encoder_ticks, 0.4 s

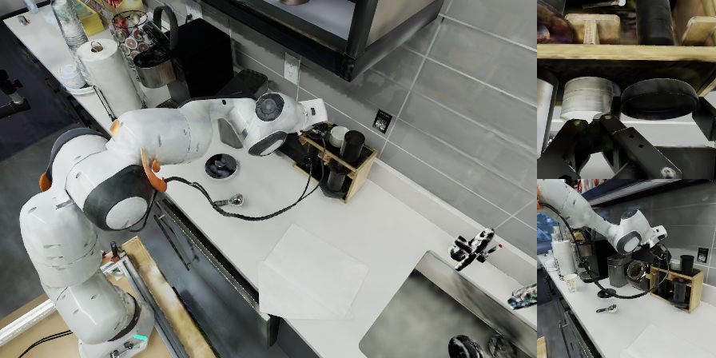R joints 8 16 -6 -106 19 167 -22, 785 24 235, 68 9 -72, -13 99 0, 68. Camera 201 -421 956, 37 45 -81, 77 -64 0
2135,2233,1985,843,2266,3948,1795,68

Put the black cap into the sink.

2146,2220,1969,835,2237,3926,1825,28
